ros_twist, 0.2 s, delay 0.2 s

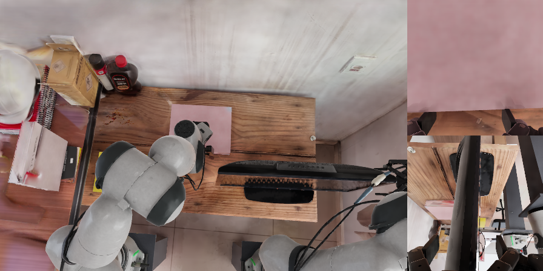R 306 -596 308, 2 82 -57, -100 1 -3, 80. L 416 23 31, -3 -10 -99, 1 -99 10, 89. Camera 135 -24 1401, 26 2 -97, 7 -100 0

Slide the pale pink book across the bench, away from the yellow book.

right_twist: {linear: {x: 0.000, y: 0.000, z: 0.000}, angular: {x: 0.00, y: 0.00, z: 0.00}}
right_gripper: {position: 0.081}
left_twist: {linear: {x: 0.021, y: -0.005, z: 0.005}, angular: {x: 0.00, y: 0.00, z: 0.00}}
left_gripper: {position: 0.089}
